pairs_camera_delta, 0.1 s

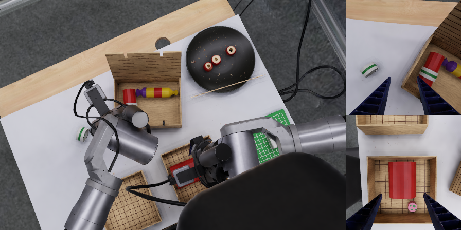R 65 146 1048, -31 29 91, -39 -91 15, 81. L -173 4 1057, -29 -21 94, 84 -53 14, 53. Camera 1129, 0 -17 -99

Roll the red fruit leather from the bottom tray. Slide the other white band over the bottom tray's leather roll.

R: grip=+1 | L: position x=-34 y=+19 z=+8 rotation rx=+1.5 ry=-2.6 rz=-15.5 grip=+1
